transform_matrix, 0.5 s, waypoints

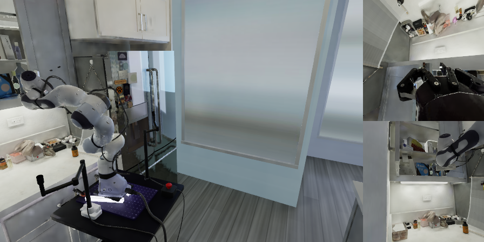R 540 26 530, 70 -46 -54, 54 84 -2, 52. Camera -919 965 826, 35 -89 -31, -93 -37 0
matrix: -0.465 0.539 0.703 0.540 0.275 0.842 -0.464 0.026 -0.842 -0.022 -0.539 0.530; gripper: 0.052

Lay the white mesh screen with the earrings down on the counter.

matrix: -0.462 0.533 0.708 0.618 0.287 0.846 -0.450 0.027 -0.839 -0.005 -0.544 0.538
